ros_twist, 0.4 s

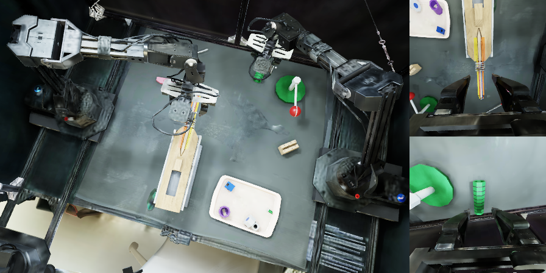R 352 -117 64, 1 0 -100, 14 99 0, 50. L 49 74 182, -29 0 -96, -3 100 1, 53. Camera -204 -40 936, 24 7 -97, 26 -97 0

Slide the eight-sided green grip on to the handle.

right_twist: {linear: {x: 0.005, y: -0.001, z: -0.023}, angular: {x: -0.01, y: 0.02, z: -0.02}}
right_gripper: {position: 0.051}
left_twist: {linear: {x: 0.000, y: 0.000, z: 0.000}, angular: {x: 0.00, y: 0.00, z: 0.00}}
left_gripper: {position: 0.054}
